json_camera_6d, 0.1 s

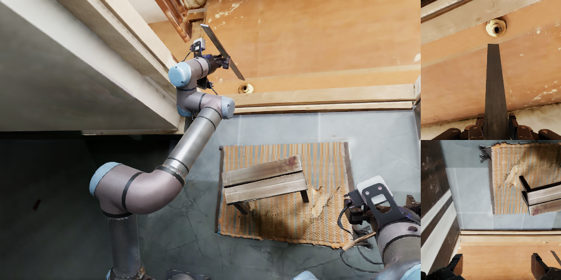R 360 122 598, 34 -22 91, -94 -1 35, 88. L 57 -344 1189, 54 -41 73, -84 -34 42, 34. Camera 1380, -34 -28 -90
{"right": {"position": [0.360, 0.122, 0.598], "rotation": [0.070, 0.975, 0.212, -0.936, -0.009, 0.351], "gripper": 0.088}, "left": {"position": [0.057, -0.344, 1.189], "rotation": [-0.073, 0.845, 0.530, -0.840, -0.338, 0.424], "gripper": 0.034}}

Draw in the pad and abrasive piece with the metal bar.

{"right": {"position": [0.360, 0.122, 0.598], "rotation": [0.070, 0.975, 0.212, -0.936, -0.009, 0.351], "gripper": 0.088}, "left": {"position": [0.055, -0.346, 1.182], "rotation": [-0.063, 0.849, 0.524, -0.844, -0.326, 0.426], "gripper": 0.000}}
